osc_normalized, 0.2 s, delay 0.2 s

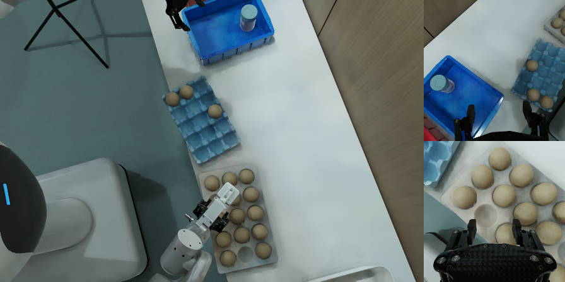R 503 -119 96, 41 31 -86, 60 -80 0, 49. L 582 363 262, 46 -45 -77, -71 -71 0, 71. Camera 470 -191 1230, 7 22 -97, 96 -29 0

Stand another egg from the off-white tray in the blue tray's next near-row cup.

[-0.005, -0.005, -0.006, -0.004, 0.001, -0.005, -0.42, 0.000, 0.000, 0.000, 0.000, 0.000, 0.000, -1.00]
